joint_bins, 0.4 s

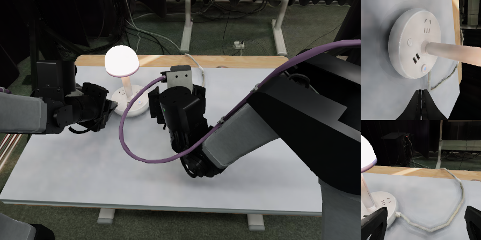R joints 48 112 46 54 36 9, 392 39 136, 97 19 -17, 19 -98 -2, 76. L joints 1 87 35 12 18 -72, 381 200 90, 72 -31 -62, 55 -29 78, 0. Camera -65 -13 565, 64 6 -77, 5 -100 -3

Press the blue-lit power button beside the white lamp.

105 97 100 123 88 120 217 99 141 132 138 88 100 0
